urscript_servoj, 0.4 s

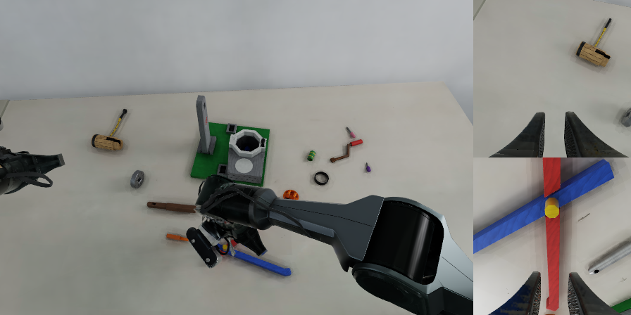R joints 58 123 -87 -16 65 -60, 257 3 60, 16 -18 -97, 82 57 3, 23. L joints 21 72 -48 1 30 0, 325 392 235, 64 20 -74, 27 -96 -3, 17. Camera -2 27 714, 56 -3 -83, -5 -100 0
servoj([1.0141, 2.1533, -1.5126, -0.2706, 1.1267, -1.0467]) # right
rq_move(196) # right
servoj([0.3736, 1.2615, -0.8378, 0.0124, 0.5294, -0.0073]) # left
rq_move(210) # left

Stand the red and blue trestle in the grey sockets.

servoj([1.0276, 2.1883, -1.5111, -0.2774, 1.1079, -1.0541]) # right
rq_move(195) # right
servoj([0.3740, 1.2615, -0.8382, 0.0108, 0.5294, -0.0068]) # left
rq_move(211) # left
